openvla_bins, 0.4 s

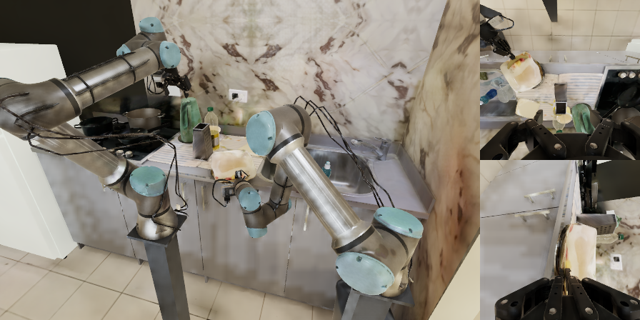R -15 100 1219, -17 -14 98, -6 -99 -15, 6. L -273 -280 1130, 10 58 81, -96 -15 23, 87. Camera 705, 0 -88 -48

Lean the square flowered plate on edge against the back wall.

129 129 123 126 128 128 0 128 128 128 128 128 128 254
